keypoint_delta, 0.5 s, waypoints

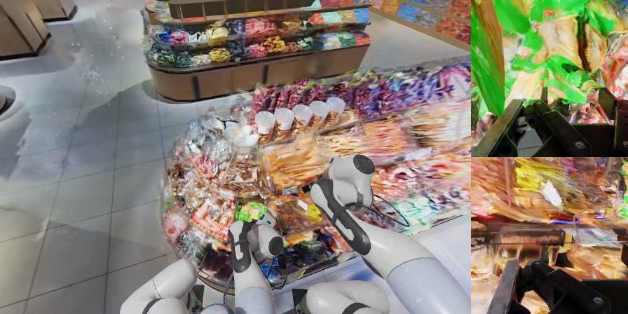R 357 811 504, -10 94 33, -95 0 -31, 87. L 65 1064 453, -26 76 59, -96 -13 -26, 65. Camera 1214, 0 76 65, 100 0 0

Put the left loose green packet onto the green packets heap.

R500500500504500501496500498 L485503469541520508538511473
